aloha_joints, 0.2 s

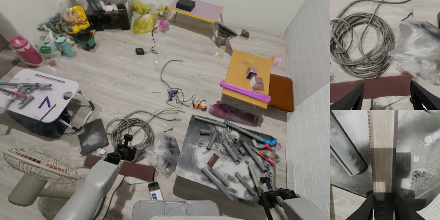R joints 22 -38 15 66 -27 -37 11, 198 -495 36, 4 1 -100, 15 -99 0, 25. L joints -9 28 -23 -77 23 25 3, 452 267 130, 54 -17 -83, -31 -95 0, 58. Torso joints -418. Base. Camera 160 58 1083, 50 1 -86, 1 -100 0
[-0.153, 0.493, -0.397, -1.347, 0.402, 0.441, 0.044, 0.65, 0.378, -0.668, 0.269, 1.149, -0.474, -0.638, 0.200, 0.27, -0.418, 0.000, 0.000, 0.000]

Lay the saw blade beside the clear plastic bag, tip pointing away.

[-0.153, 0.493, -0.397, -1.347, 0.402, 0.441, 0.044, 0.66, 0.452, -0.696, 0.217, 1.244, -0.500, -0.638, 0.181, 0.00, -0.418, 0.000, 0.000, 0.000]
